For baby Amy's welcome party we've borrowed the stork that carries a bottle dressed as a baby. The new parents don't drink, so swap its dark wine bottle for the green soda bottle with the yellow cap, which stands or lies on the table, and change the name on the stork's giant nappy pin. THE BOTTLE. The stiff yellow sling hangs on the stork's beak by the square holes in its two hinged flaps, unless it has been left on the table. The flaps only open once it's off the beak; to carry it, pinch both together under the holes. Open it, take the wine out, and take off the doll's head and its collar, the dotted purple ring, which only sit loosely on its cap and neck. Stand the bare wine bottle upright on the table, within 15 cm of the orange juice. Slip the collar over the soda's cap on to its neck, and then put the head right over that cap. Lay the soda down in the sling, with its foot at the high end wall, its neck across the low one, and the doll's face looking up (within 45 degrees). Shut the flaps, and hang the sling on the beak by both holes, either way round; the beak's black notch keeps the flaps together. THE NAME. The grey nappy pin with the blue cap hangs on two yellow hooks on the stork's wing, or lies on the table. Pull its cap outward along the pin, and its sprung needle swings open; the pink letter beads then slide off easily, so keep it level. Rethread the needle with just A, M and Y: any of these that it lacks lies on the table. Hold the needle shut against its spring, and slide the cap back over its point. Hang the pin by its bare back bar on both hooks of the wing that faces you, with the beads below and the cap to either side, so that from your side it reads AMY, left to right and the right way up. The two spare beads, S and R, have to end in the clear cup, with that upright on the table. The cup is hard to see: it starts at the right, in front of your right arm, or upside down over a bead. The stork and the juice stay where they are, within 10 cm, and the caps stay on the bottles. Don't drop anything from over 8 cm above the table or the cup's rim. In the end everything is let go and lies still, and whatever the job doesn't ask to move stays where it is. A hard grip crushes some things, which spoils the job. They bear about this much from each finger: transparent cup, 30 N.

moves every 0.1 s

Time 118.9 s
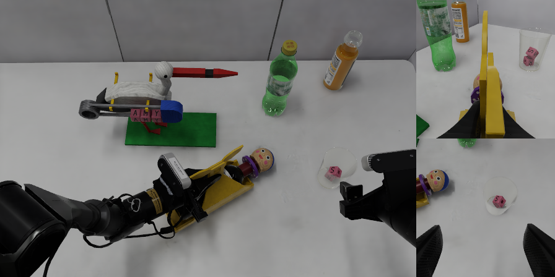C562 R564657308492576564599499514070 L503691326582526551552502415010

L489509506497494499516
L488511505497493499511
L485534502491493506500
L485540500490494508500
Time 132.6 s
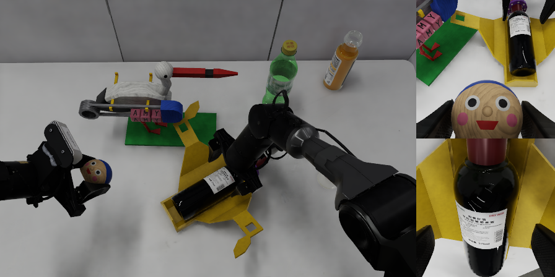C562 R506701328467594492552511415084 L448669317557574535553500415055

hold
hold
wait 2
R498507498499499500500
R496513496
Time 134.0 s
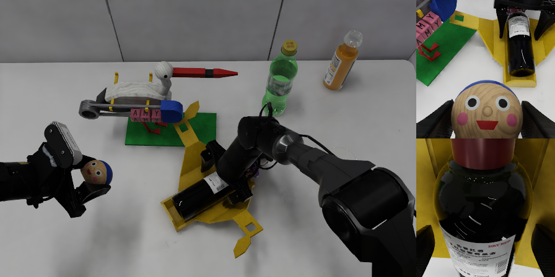C562 R502711326467594489552509415084 L448669316557574535553499415055

R501504499
R502504499
R502504499501500500464
R502504499501499500464
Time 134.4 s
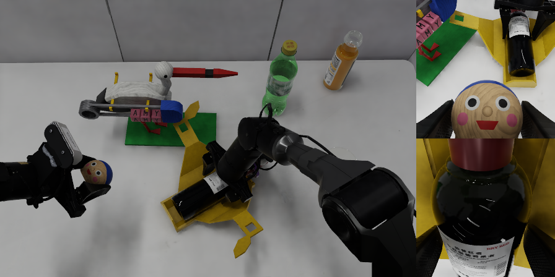C562 R502711326467594489552509415065 L448669316557574535553499415055

R501503500501499500478
R501502500500500500488
R501502500500500500488
R501501500500500500488
R501493500501500499490
R500484500
R501469500502500497490
R500454501504500495490
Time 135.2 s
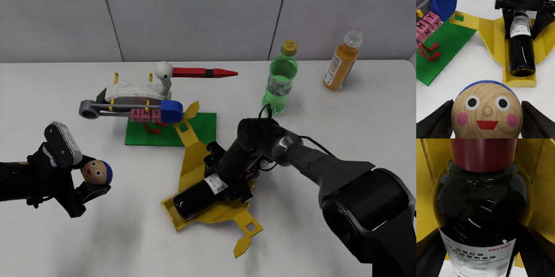C562 R502711326468594490552509415061 L448669316557574535553499415055

R505442506508498495490
R506432513512497497490
R519434528522493500490
R532439540530490501490
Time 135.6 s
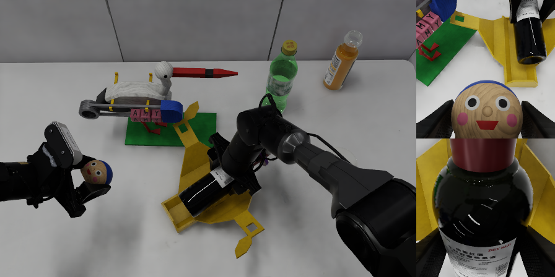C562 R507699327476597497560512421061 L448669316557574535553499415055

R544450549535486500490
R550458556538485498490
R552464559540485496490
R551465559541484494490
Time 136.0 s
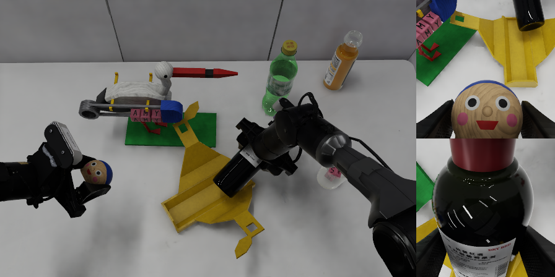C562 R525695339479595523574531440061 L448669316557574535553499415055

R551464560542485492490
R551462561543485490490
R551459562544487487490
R551455563546488485490
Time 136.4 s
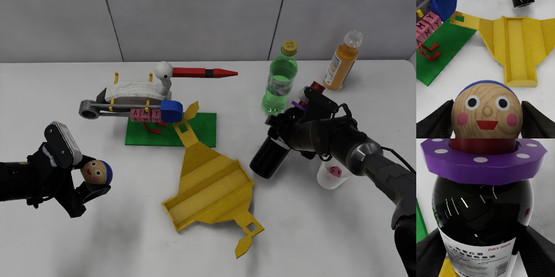C562 R542696352483586549587536467061 L448669316557574535553499415055

R551453563546489482490
R551451562547490480490
R550455561546493477490
R550459559546494475490
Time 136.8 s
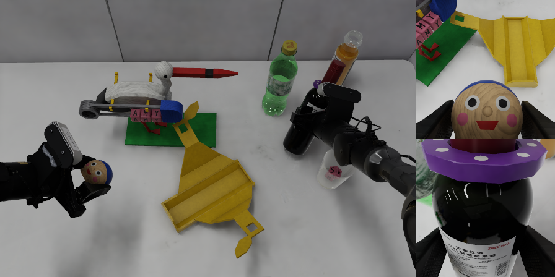C562 R559694367491565575597523492061 L448669316557574535553499415055

R544463552541498477490
R539470543535500480490
R527474531526500485490
R519477523520500489490
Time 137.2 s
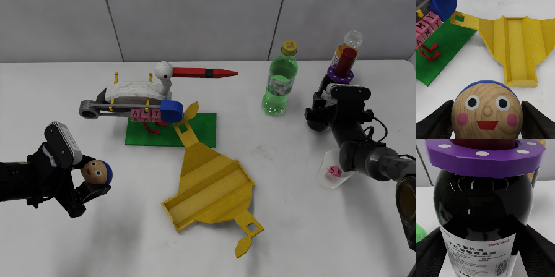C562 R570693377500543590600504498061 L448669316557574535553499415055

R512477516514500494490
R507476513511500497490
R504477511509500499490
R503476510509500500490
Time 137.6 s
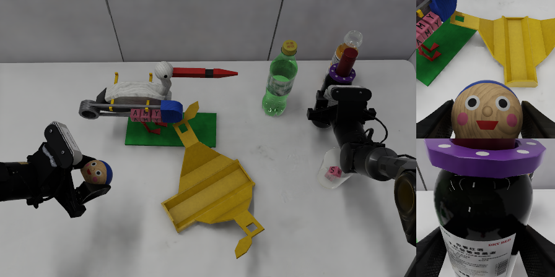C562 R571694378501539592600500499061 L448669316557574535553499415055

R504476510508500500490
R503476510508500500490
R503477509508500500490
R502479509507501501490
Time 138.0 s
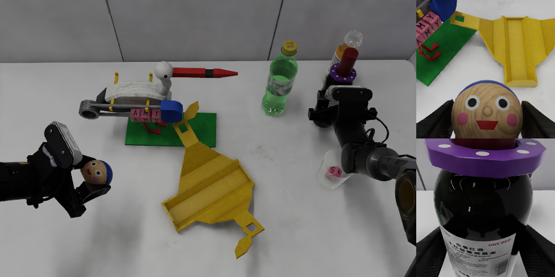C562 R572694378501539592600500499061 L448669316557574535553499415055

R501480508507501501490
R500481508507500500490
R500482506506500500490
R500485505505500500490
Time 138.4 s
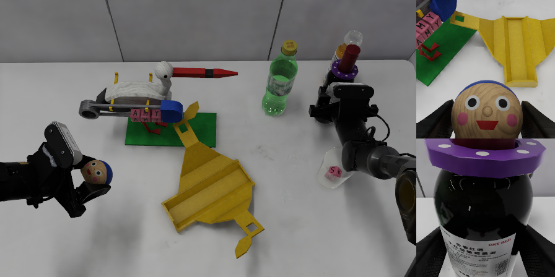C562 R572691380501536593600500499061 L448669316557574535553499415055

R499490502503500500490
R499493501
R499495500
R499496500
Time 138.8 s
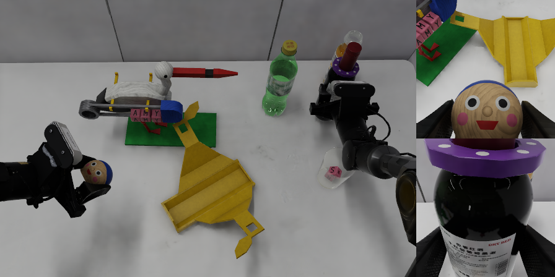C562 R572690380501534594600500499061 L448669316557574535553499415055

R499497500
hold
hold
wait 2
R502509500502501501490
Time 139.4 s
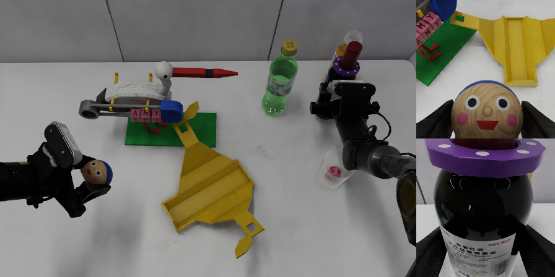C562 R572689380501534594600500499061 L448669316557574535553499415055

R504516500503501501490
R503518500
R501522498
R500523495497500500490
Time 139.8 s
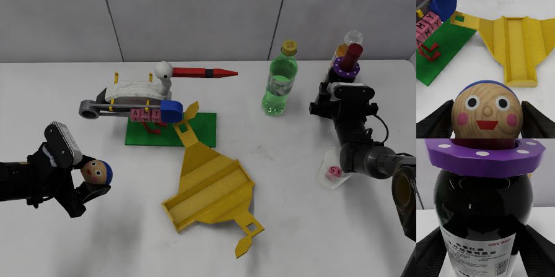C562 R572691382502529596600500498061 L448669316557574535553499415055

R500522494495500500490
R500518494496499500490
R500515495496499500490
R500513496497500500524
